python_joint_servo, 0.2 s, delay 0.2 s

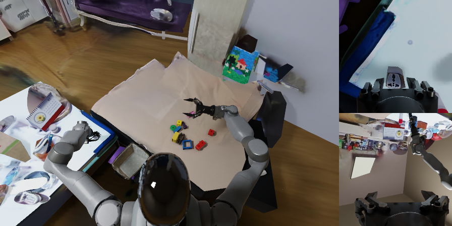R joints -153 -51 101 50 -71 -27 79, 624 -80 312, 6 99 12, -99 7 -10, 96. L joints 143 34 -64 -57 63 -29 -3, 589 582 -54, 36 8 -93, -9 99 5, 50. Camera -92 -14 1265, 57 2 -82, 3 -100 0
right.servo_j([-2.670, -0.894, 1.765, 0.871, -1.235, -0.469, 1.380])
right.gripper.move(0.096)
left.servo_j([2.494, 0.600, -1.116, -0.986, 1.092, -0.514, -0.056])
left.gripper.move(0.050)

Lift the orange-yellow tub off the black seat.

left.servo_j([2.486, 0.596, -1.115, -0.993, 1.094, -0.517, -0.055])
left.gripper.move(0.058)
